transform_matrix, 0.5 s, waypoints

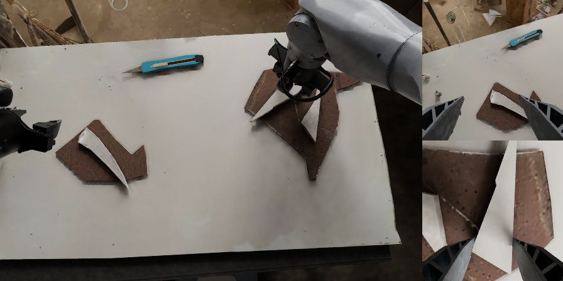R 475 -169 26, -4 3 -100, 64 77 -1, 40. L 344 297 204, 50 -15 -85, -27 -96 1, 64. Camera 145 -1 850, 25 1 -97, 0 -100 -1
right matrix: -0.768 0.639 -0.040 0.475 0.639 0.769 0.026 -0.169 0.048 -0.006 -0.999 0.026; gripper: 0.040
left matrix: 0.823 -0.275 0.496 0.344 -0.230 -0.961 -0.151 0.297 0.519 0.010 -0.855 0.204; gripper: 0.064

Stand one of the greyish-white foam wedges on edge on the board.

right matrix: -0.574 0.814 -0.088 0.463 0.803 0.580 0.135 -0.143 0.161 0.007 -0.987 0.069; gripper: 0.034
left matrix: 0.862 -0.342 0.374 0.354 -0.252 -0.929 -0.269 0.259 0.440 0.138 -0.888 0.200; gripper: 0.030
